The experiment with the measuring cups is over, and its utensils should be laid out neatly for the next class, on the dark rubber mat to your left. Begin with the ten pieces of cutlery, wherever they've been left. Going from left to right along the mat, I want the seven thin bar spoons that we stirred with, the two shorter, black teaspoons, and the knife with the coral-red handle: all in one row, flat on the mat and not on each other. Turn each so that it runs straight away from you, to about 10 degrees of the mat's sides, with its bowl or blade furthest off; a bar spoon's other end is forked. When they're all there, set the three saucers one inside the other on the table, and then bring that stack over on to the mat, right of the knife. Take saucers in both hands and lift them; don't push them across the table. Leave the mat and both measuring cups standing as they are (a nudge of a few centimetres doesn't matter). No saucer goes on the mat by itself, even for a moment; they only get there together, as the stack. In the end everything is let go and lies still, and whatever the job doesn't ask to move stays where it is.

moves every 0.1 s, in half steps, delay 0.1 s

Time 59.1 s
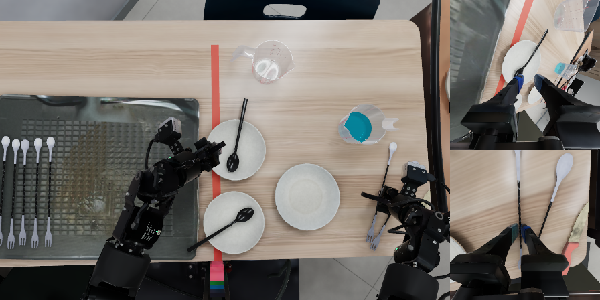C585 R608717244508596525596499472004e573639195 L504694268551578536569438537020e458649200

R494504498
R496504496
R496504498
R496504498
R496504498
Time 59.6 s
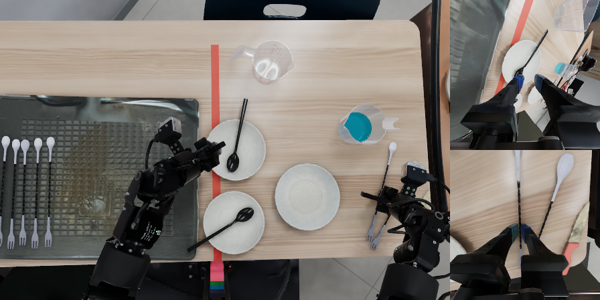C585 R608717244508596525596499472004e573639194 L504694268551578536569438537020e458649200

R496504498
R496504498
R496504498
R496504498
R496504498
R496504498
R496504498
R496486498
R496470498
R480432504508504503497
R466396520518508503497
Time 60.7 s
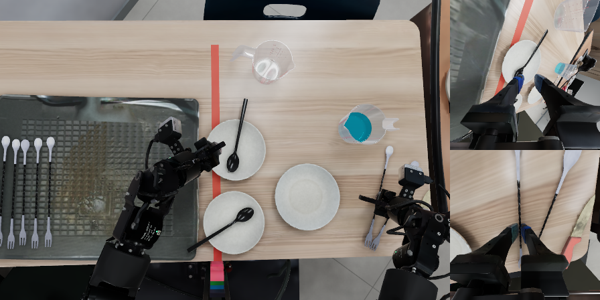C585 R604713241506597522596501471004e573641188 L504694268551578536569438537020e458649200

R442384528526508506497 L504498498506506504500
R422388530527510510497 L508496497509510509500
R397418536521512516497 L517492491518524521500
R386438544515512517497 L521488490526534530500
